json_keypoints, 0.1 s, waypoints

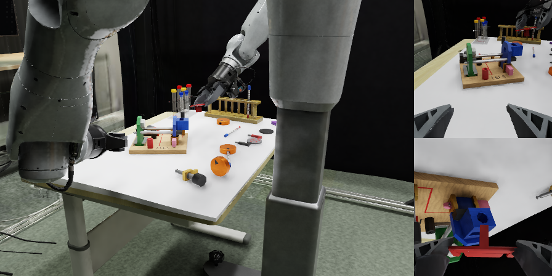R 346 -235 131, 27 73 -62, -78 55 31, 59. L 399 130 119, 25 -93 -27, -97 -26 -1, 49. Camera -139 736 389, 41 -85 -32, -90 -43 0
{"right": {"points": [313.3, -323.1, 206.1, 376.7, -256.7, 119.3, 315.5, -213.3, 143.7]}, "left": {"points": [368.3, 241.9, 151.3, 365.3, 121.4, 118.6, 432.2, 139.6, 119.0]}}

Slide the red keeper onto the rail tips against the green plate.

{"right": {"points": [319.6, -320.3, 212.9, 368.8, -241.4, 134.7, 343.3, -218.7, 150.6]}, "left": {"points": [367.5, 242.6, 151.9, 364.2, 122.0, 119.3, 431.7, 140.4, 119.7]}}
